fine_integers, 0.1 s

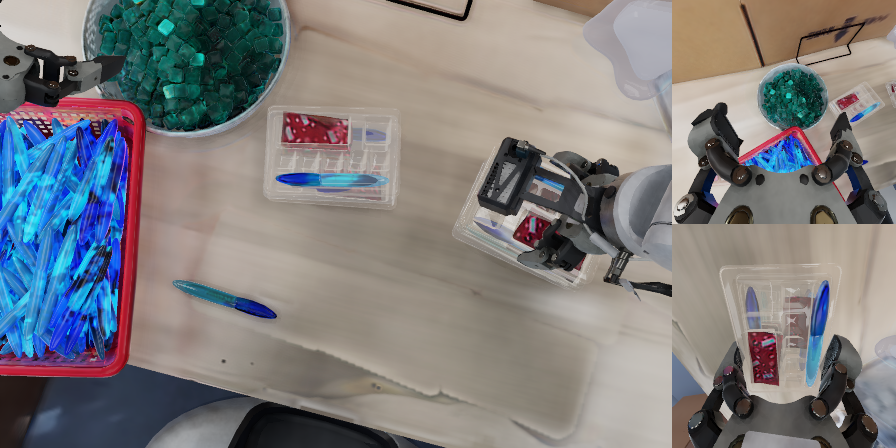R 431 -159 77, 7 34 -94, 98 -20 0, 107. L 455 340 232, 77 -24 -59, -28 -96 3, 121. Camera 232 22 926, 15 4 -99, 26 -97 0
43053,-15931,7693,-22393,-18349,-3967,10732,45495,34016,23217,26521,-3608,13367,12060

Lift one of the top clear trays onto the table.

42970,-15876,7579,-22369,-18362,-3931,10616,45495,34016,23217,26521,-3608,13367,12060
